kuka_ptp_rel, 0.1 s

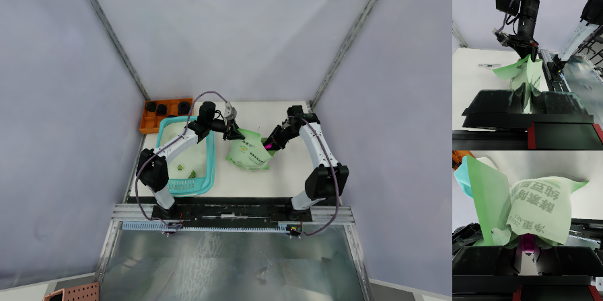R joints 5 90 85 -73 -34 42, 273 -168 225, 12 58 -81, -52 -66 -55, 20. L joints -32 100 81 0 65 9, 301 -58 279, -14 -98 -14, -98 12 16, 10. Camera -162 -7 970, 49 3 -87, 2 -100 -3

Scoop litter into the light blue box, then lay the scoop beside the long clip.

R: PTP_REL {A1 -0.30, A2 -1.00, A3 -1.60, A4 1.21, A5 -0.47, A6 6.77}
R: GRIP(0.0)
L: PTP_REL {A1 -0.03, A2 -0.06, A3 0.02, A4 -0.11, A5 -0.07, A6 0.30}
L: GRIP(0.4)
